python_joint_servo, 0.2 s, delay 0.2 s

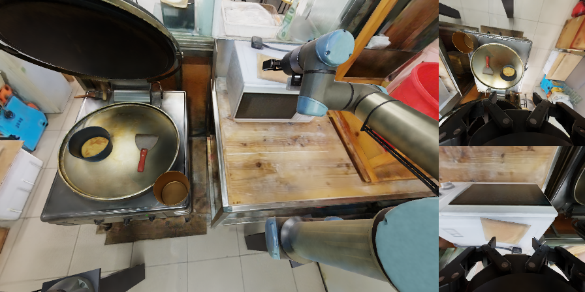R joints 77 -95 116 -157 -87 -3, 607 -399 337, 70 -9 -71, 14 99 0, 87. L joints 72 -126 112 -104 -83 -16, 380 457 419, 47 -2 -88, 1 100 -2, 88. Camera 76 6 763, 46 -21 -87, -22 -97 11
right.servo_j([1.339, -1.652, 2.023, -2.733, -1.512, -0.053])
right.gripper.move(0.087)
left.servo_j([1.250, -2.194, 1.962, -1.824, -1.451, -0.274])
left.gripper.move(0.088)

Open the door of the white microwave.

right.servo_j([1.339, -1.639, 2.047, -2.770, -1.512, -0.053])
right.gripper.move(0.029)
